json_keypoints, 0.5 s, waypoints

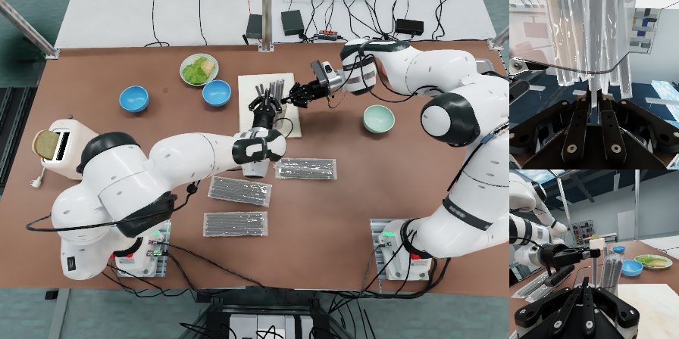R 521 -65 191, -25 95 -19, 96 21 -19, 0. L 535 2 234, 99 -15 0, 15 99 -4, 9. Camera -54 28 1051, 31 3 -95, 0 -100 -3
{"right": {"points": [551.0, -178.6, 213.4, 511.7, -66.7, 192.4, 531.2, -62.4, 188.6]}, "left": {"points": [416.1, 19.6, 234.1, 536.9, 15.9, 233.7, 532.5, -12.8, 235.0]}}

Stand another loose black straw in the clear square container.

{"right": {"points": [548.4, -179.0, 202.5, 508.9, -67.4, 180.7, 528.0, -63.2, 176.6]}, "left": {"points": [421.4, 14.9, 230.2, 541.6, 7.2, 231.8, 538.6, -12.7, 232.9]}}
